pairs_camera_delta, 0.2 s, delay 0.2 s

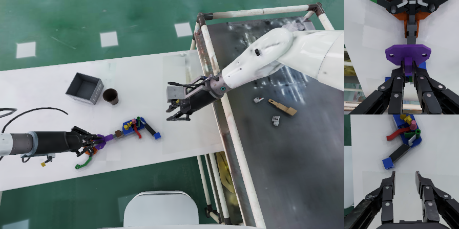R -12 3 684, -59 35 73, -8 -92 38, 31. L -310 110 715, 47 10 88, -38 -88 30, 12. Camera 809, 5 -32 -95

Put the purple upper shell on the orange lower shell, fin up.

R: rotation rx=-0.1 ry=+0.0 rz=+0.0 grip=-1 | L: position x=-33 y=+13 z=+7 rotation rx=-0.3 ry=-3.3 rz=-0.8 grip=-12
